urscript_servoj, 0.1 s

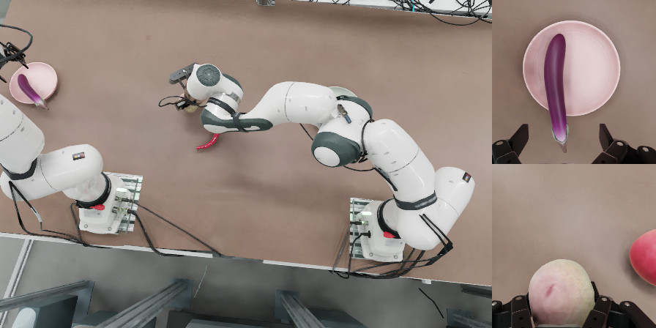R joints 54 65 16 -59 -22 146 33, 390 262 53, 18 38 -91, 65 -74 -18, 65. L joints 26 20 19 -112 -7 118 1, 402 910 145, -13 -12 -98, 73 -68 -2, 89. Camera -141 -15 1136, 26 2 -96, 9 -100 1
servoj([0.9409, 1.1258, 0.2711, -1.0276, -0.3840, 2.5530, 0.5837]) # right
rq_move(70) # right
servoj([0.4598, 0.3468, 0.3385, -1.9549, -0.1213, 2.0630, 0.0146]) # left
rq_move(0) # left

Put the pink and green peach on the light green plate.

servoj([0.8708, 0.9441, 0.2932, -1.2806, -0.3807, 2.5913, 0.5672]) # right
rq_move(185) # right
servoj([0.4091, 0.2072, 0.3252, -2.1350, -0.0903, 2.1312, -0.0049]) # left
rq_move(1) # left
